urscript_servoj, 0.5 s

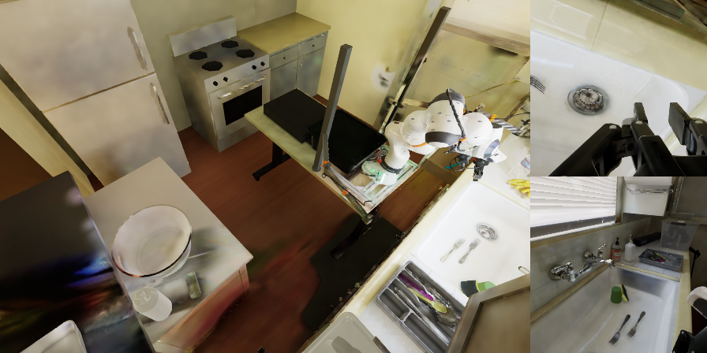R joints -79 38 109 -158 -77 140 68, 352 251 253, 32 11 -94, -39 92 -2, 29. Camera 283 -1214 1348, -49 39 -78, 63 78 0
servoj([-1.3826, 0.6551, 1.8957, -2.7507, -1.3419, 2.4497, 1.1907])
rq_move(171)

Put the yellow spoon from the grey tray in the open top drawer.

servoj([-1.3952, 0.6125, 1.9100, -2.7154, -1.3850, 2.4449, 1.2670])
rq_move(173)
